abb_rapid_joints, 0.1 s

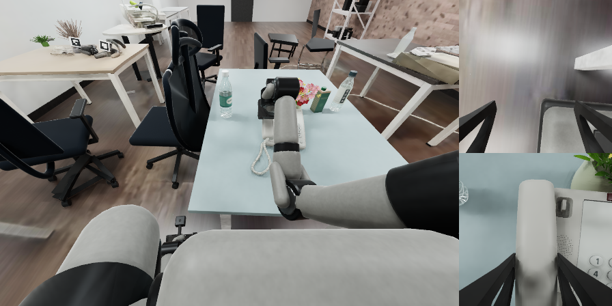R joints -13 -23 -4 -108 -19 85 1, 649 -100 100, 66 -2 -75, -3 -100 0, 45. L joints 34 17 6 -93 7 31 -4, 303 273 -368, 42 4 -91, 9 -100 0, 89. Torso joints 496. Base. Camera 63 58 478, 69 0 -72, 0 -100 0
T_ROB_R: MoveAbsJ [-12.7,-23.1,-3.6,-108.0,-19.3,85.4,1.4], vmax, fine, tool0;
T_ROB_R: g_MoveTo 44.7;
T_ROB_L: MoveAbsJ [34.3,17.0,6.2,-93.0,6.6,31.3,-3.8], vmax, fine, tool0;
T_ROB_L: g_MoveTo 89.0;
Set_torso [496.0];
Set_base [0.0,0.0,0.0];

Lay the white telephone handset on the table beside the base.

T_ROB_R: MoveAbsJ [-17.1,-21.3,-4.9,-102.2,-17.4,86.9,-2.2], vmax, fine, tool0;
T_ROB_R: g_MoveTo 0.0;
Set_base [-0.1,-0.2,0.0];
